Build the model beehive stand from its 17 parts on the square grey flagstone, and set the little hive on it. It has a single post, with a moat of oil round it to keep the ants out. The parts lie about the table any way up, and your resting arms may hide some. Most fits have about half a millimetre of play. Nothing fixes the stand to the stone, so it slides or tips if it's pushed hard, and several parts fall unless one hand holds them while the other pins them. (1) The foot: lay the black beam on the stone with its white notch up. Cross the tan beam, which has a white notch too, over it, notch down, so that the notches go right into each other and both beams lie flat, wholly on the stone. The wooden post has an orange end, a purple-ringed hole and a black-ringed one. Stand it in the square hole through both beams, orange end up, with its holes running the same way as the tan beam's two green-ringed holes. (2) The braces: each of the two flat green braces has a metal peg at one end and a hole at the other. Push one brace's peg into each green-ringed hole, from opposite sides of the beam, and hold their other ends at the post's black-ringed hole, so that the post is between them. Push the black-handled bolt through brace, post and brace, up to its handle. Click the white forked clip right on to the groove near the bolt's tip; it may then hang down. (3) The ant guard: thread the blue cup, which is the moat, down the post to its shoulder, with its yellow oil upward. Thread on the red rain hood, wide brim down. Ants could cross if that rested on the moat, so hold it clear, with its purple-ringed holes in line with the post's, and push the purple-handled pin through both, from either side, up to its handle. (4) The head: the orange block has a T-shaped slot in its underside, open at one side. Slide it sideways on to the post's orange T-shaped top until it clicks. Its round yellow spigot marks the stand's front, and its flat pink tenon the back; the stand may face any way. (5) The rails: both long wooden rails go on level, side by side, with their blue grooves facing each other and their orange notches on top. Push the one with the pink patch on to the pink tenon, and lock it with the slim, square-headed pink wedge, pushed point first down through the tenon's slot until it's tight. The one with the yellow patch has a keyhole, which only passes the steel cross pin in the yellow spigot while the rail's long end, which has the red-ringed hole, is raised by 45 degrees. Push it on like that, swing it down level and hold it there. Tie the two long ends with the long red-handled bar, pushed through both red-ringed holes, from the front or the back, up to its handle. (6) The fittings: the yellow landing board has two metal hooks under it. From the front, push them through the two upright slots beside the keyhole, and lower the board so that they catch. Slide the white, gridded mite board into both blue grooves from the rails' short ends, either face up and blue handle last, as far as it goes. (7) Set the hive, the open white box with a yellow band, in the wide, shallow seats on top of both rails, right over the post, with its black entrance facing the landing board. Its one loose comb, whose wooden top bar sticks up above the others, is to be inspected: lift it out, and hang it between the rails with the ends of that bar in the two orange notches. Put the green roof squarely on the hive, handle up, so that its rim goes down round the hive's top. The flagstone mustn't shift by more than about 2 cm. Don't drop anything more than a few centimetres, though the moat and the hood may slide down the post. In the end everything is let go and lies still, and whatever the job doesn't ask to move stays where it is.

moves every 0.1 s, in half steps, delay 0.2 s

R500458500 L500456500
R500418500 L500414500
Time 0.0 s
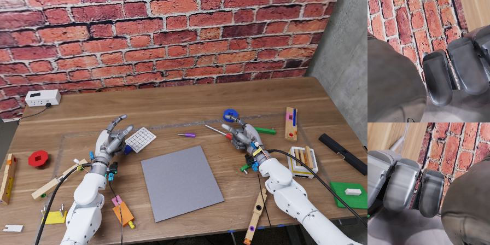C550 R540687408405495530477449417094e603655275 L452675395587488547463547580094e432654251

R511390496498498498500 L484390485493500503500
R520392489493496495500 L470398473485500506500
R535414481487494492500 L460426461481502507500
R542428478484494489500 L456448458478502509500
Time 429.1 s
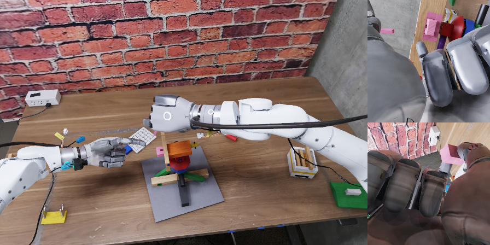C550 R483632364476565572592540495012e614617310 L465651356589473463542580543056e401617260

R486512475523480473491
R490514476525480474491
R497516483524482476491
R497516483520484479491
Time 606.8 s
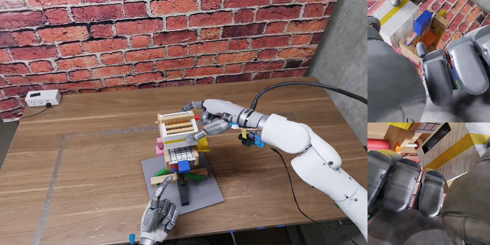C550 R505638362430570484520498402075e620642280 L490658328556428541528563572058e474650185

R500518500
R500516500
R500516500
R500518500
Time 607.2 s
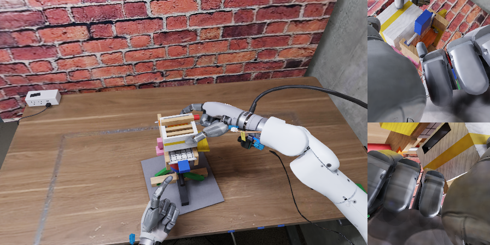C550 R504640362431570484520498402075e620643278 L490658328556428541528563572058e474650185

R500514500
R500512500
R500510502
R500512500
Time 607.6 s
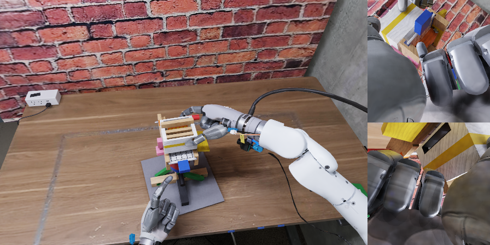C550 R504642362431570484520498402075e620643278 L490658328556428541528563572058e474650185

R500512500
R500512500
R500512500
R500512500
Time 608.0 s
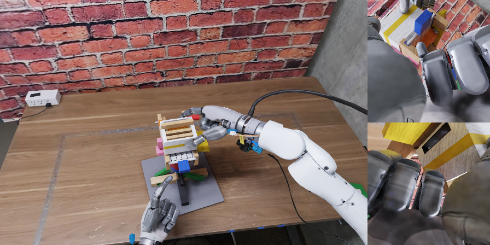C550 R504644362431570484520498402075e620643277 L490658328556428541528563572058e474650185

R500512500
R500510500
R500506500
R500506500
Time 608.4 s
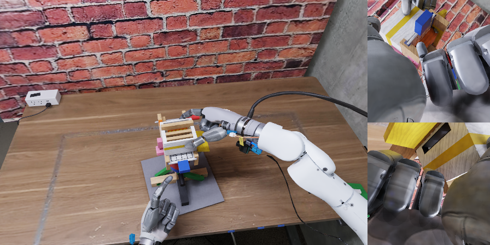C550 R504645362430570485520498402075e620644277 L490658328556428541528563572058e474650185

R500506500
R500506500
R500506500
R502506500
R500500500
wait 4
R500500498500500500521
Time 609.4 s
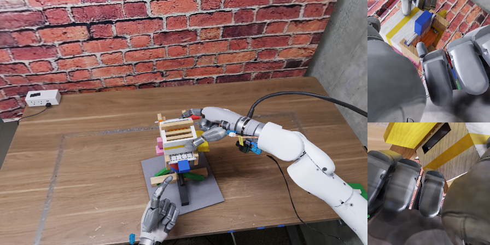C550 R504645362430570485520498402075e620644277 L490658328556428541528563572058e474650185

R500500500500500500521
R500500500502500500518
hold
hold
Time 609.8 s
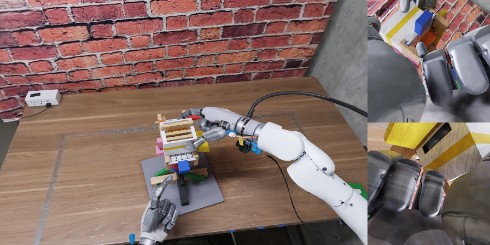C550 R504645362431570484520498402090e620644277 L490658328556428541528563572058e474650185

hold
hold
R510482504
R517464505
R521450505
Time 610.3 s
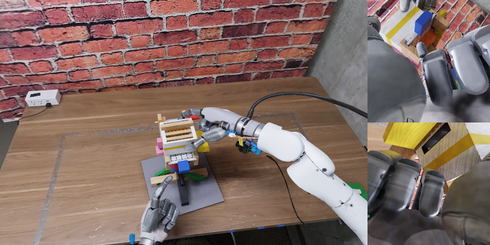C550 R504645362430570485520498402091e620644277 L490658328556428541528563572058e474650185

R521446507
R513464506
R505484505
hold
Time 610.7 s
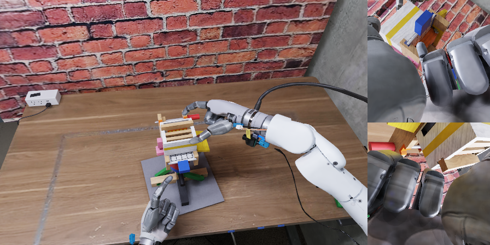C550 R508637363430570485520498402091e621641278 L490658328556428541528563572058e474650185

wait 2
R482468499503498484500
R466438499507496471500
R462434498512494474460
R470466495509496483460
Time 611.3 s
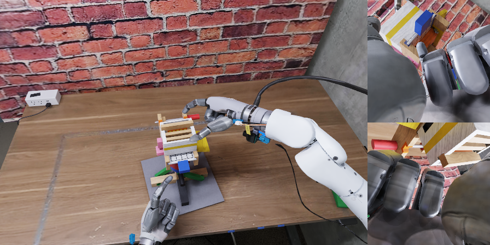C550 R507634363436575484519496402091e621639283 L490658328556428541528563572058e474650185

R479494495504496486460
R482498497504496486479
R484496499504498486491
R486498498502498488500
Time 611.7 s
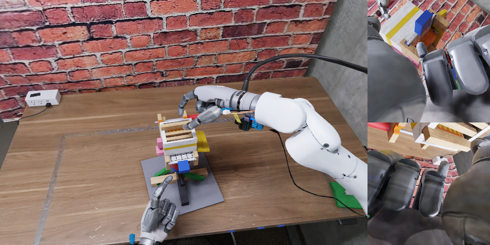C550 R502628363446583487522499402033e618631296 L490658328556428541528563572058e474650185

R490498496
R496498499
hold
hold
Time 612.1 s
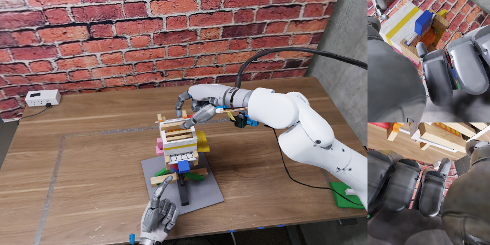C550 R500628363452587487523498403028e616627301 L490658328556428541528563572058e474650185

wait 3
R492512509502502500500
R490524515
R488530512
R493522507
R493518503500502502500
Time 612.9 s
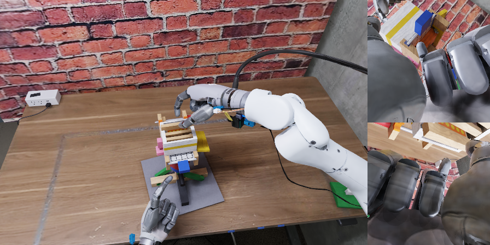C550 R498630365452587489522500402028e616628301 L490658328556428541528563572058e474650185

R492516501
R490520496
R494514497
R494514499500500500492
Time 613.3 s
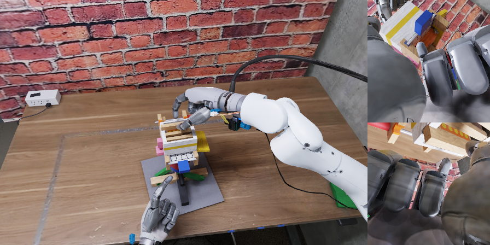C550 R497633366451587490521500402028e615630301 L490658328556428541528563572058e474650185

R492514499500500500492
R492516497
R496510497500500500481
R498504498500500500480
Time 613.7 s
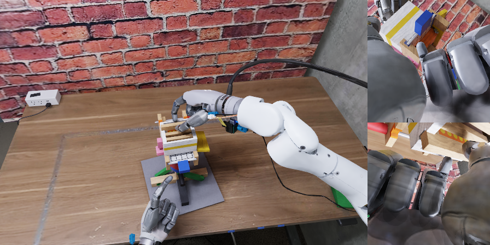C550 R496636366451587490521500402020e614631301 L490658328556428541528563572058e474650185

R498502498500498500494
R498502498500498500494
R500502498500500500494
hold
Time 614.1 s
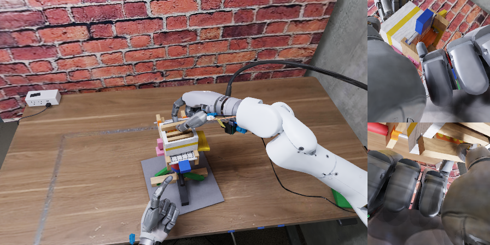C550 R495636366451587490521500402008e614631300 L490658328556428541528563572058e474650185

hold
hold
hold
hold
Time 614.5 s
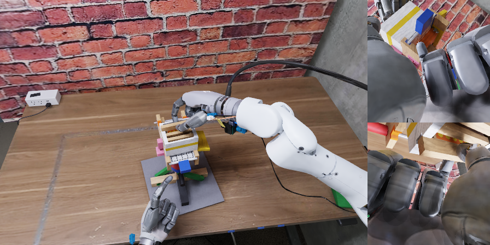C550 R495636365451587490521500402008e614631301 L490658328556428541528563572058e474650185

hold
R500496500
R500490500
R500484500
R498480500
R498482500
R498482500
R498480500
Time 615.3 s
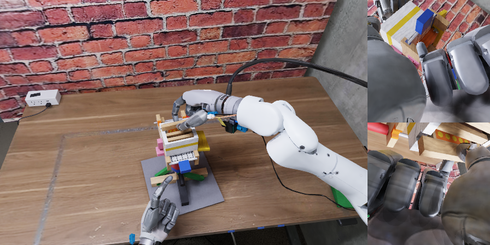C550 R496635365451587489521500402008e614630301 L490658328556428541528563572058e474650185

R498478502
R498476502
R498482500
R498482500
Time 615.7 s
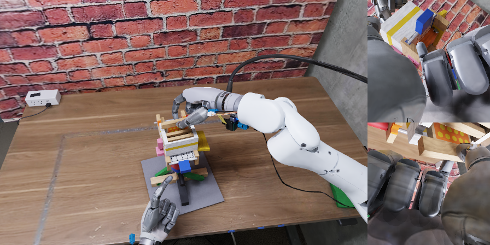C550 R496632365451587489521500402008e613629302 L490658328556428541528563572058e474650185

R496482499
R498478502
R498476500
R498482500
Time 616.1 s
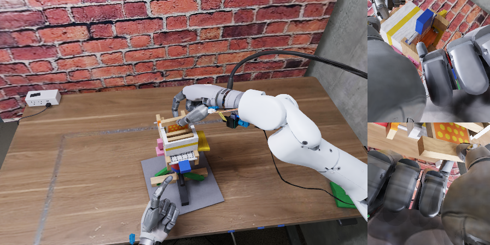C550 R496630365451587489521500402008e613628303 L490658328556428541528563572058e474650185

R496482499
R498482500
R498478500
R498476500
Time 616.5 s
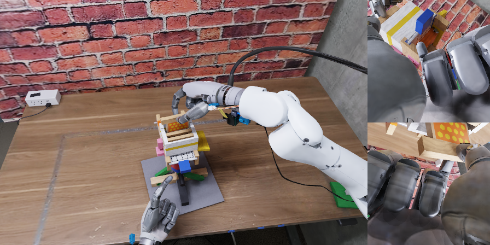C550 R496628365451587489521500402008e613627305 L490658328556428541528563572058e474650185

R496482499
R496488499
R498494500
R498494500
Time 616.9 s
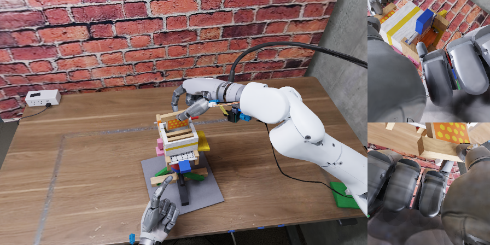C550 R496625365451587490521500402008e612626306 L490658328556428541528563572058e474650185

R498496500
R498496500
R498496500
R498496500
R498496500
R498496500
R500496500
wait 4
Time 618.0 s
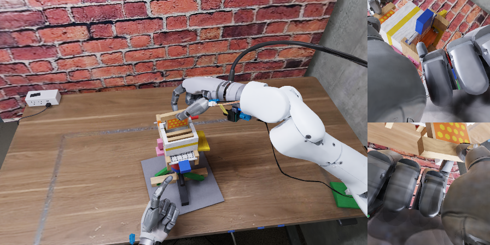C550 R495624365451587490521500402008e612625307 L490658328556428541528563572058e473650185

R503476517496504499494 L474488508506502511500
R506452535492506501494 L447476514511506522500
R505446541494508501494 L441472515513506522500
R502482553492508501494 L448470520513506522500
R492516562490508498494 L453472527512506524500
R492532560488508498494 L453470529513504522500
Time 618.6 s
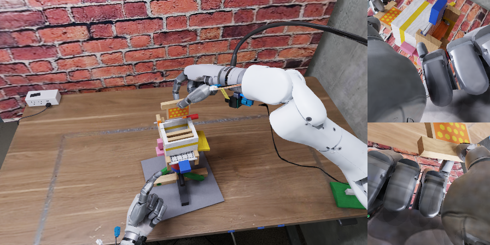C550 R496617371450586487518496402008e609622311 L482655330566433535523562575058e465653188

R490546547492506499494 L460472536512506524500
R490560537494506499494 L465474543512508526500
R490562525492506497494 L469476540513506522500
R492558513494504497494 L476478549514506525500
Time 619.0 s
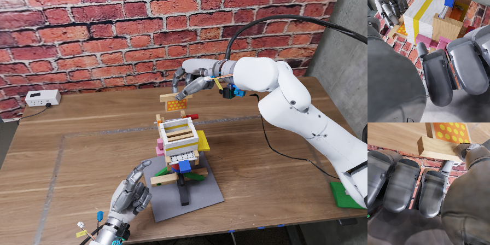C550 R494623381450585485513490401008e604621314 L475650336577442527517559579058e456656195

R492552511496502499494 L482482562515508531500
R495548505 L488484573517508533500
R500540502 L497492570518508529500
R500526500 L504498553511506520500
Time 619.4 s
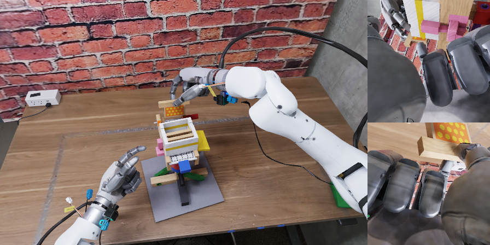C550 R493633384451585483511487401008e602624313 L471646346588456518510554584058e446659207

R502516500 L506508539508504513500
R502508502 L509516530506504511500
R502506502 L510518528504504511500
R502504502 L506512523505504509500
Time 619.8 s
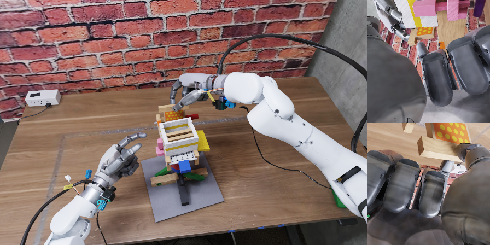C550 R492637384451585482511486402008e602626312 L471647355594467512506548587058e441660220

R502504502 L505510517505502507500
R502504502 L504510515503502507500
R502504502 L504510513
R502504502 L504508513503502505500
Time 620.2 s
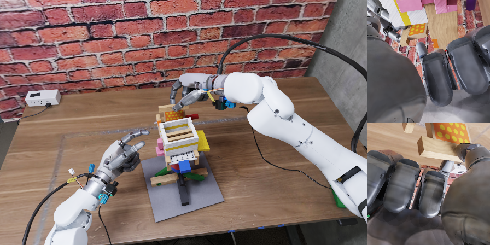C550 R492637384451585482511486402008e602626312 L472650359596472509505546589058e440660225

R502504502 L506510513503502507500
R500504500 L504508511
L501504504
hold
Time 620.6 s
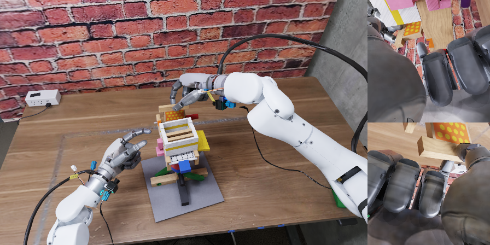C550 R493637384451585482511486402008e602626312 L473651362596475508504545589058e440660228

hold
hold
R494502501488496498494
R489504502476490496494
R493498507480492497494
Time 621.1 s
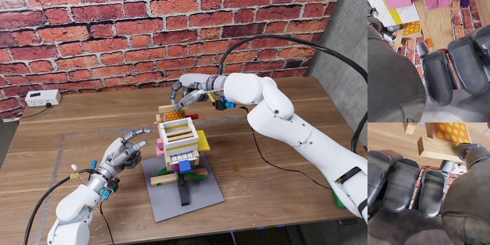C550 R492638384451585481511484402008e602626312 L473651362597475508504545589058e439660229

R500494512494500499494
R499496504
hold
hold
